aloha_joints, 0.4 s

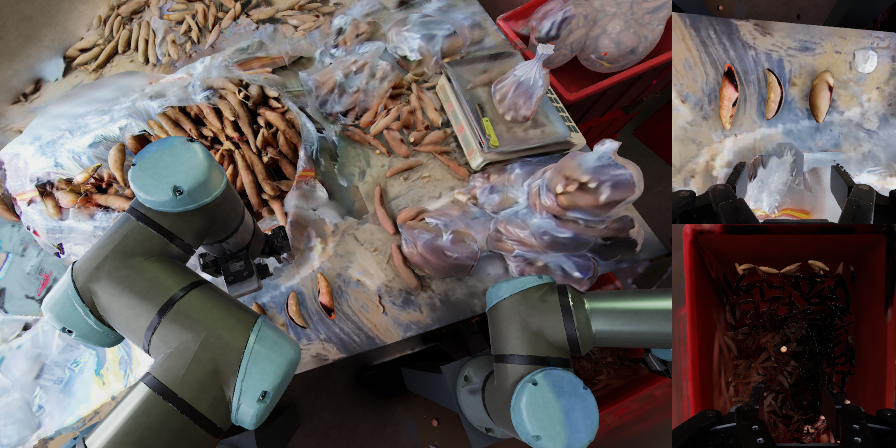R joints -21 -36 115 -170 -91 -24, -62 -817 539, 0 0 -100, 100 7 0, 50. L joints 42 -103 119 -107 -91 -51, 355 96 982, 0 -1 -100, -8 100 -1, 70. Camera 161 -3 1536, 38 -10 -92, -28 -96 -1
[0.736, -1.796, 2.084, -1.874, -1.580, -0.896, 0.80, -0.371, -0.620, 2.010, -2.972, -1.580, -0.427, 0.57]

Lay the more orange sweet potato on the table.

done
